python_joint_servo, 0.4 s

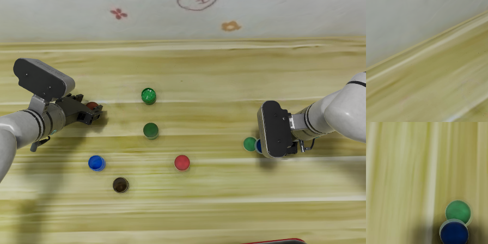R joints 30 96 -111 -95 -130 -93 130, 294 -198 30, 4 11 -99, 100 -1 4, 46. L joints -19 -103 88 93 135 79 -160, 408 214 71, 40 -29 -87, -59 -81 0, 46. Camera 157 32 863, 23 -3 -97, -11 -99 0
right.servo_j([0.516, 1.678, -1.944, -1.651, -2.265, -1.620, 2.267])
right.gripper.move(0.046)
left.servo_j([-0.339, -1.792, 1.539, 1.616, 2.357, 1.377, -2.787])
left.gripper.move(0.046)

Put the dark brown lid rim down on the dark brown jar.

right.servo_j([0.507, 1.693, -1.959, -1.625, -2.282, -1.592, 2.255])
